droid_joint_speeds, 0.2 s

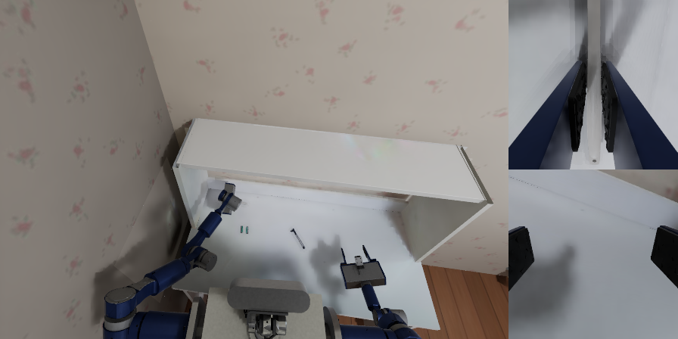R joints -139 69 120 -144 34 33 -14, 385 -406 131, 92 -1 -38, 10 -96 27, 86. L joints -135 -115 99 -37 21 61 -113, 673 182 18, 45 -3 -89, 89 -7 45, 10. Camera -78 27 1240, 63 3 -78, 6 -100 1

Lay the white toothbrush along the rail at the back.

[0.00, 0.00, 0.00, 0.00, 0.00, 0.00, 0.00, 0.00, -0.05, 0.02, 0.00, 0.16, 0.00, -0.12, -0.05, 1.00]
